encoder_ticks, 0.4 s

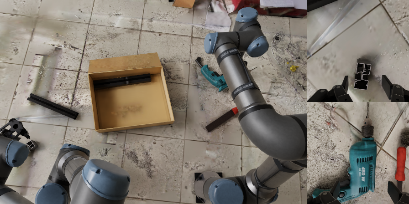R joints -85 -116 -86 -87 83 70, 572 -450 114, -31 -15 -94, -84 -41 35, 88. L joints -19 -62 -145 -63 90 113, 208 522 93, 0 0 -100, -67 -74 0, 65. Camera 151 2 1069, 25 -6 -97, -1 -100 6
1077,724,1073,1057,2991,2844,88,1829,1346,397,1331,3072,3333,65

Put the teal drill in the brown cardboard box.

1074,718,1028,1108,2989,2841,88,1829,1346,397,1331,3072,3333,65
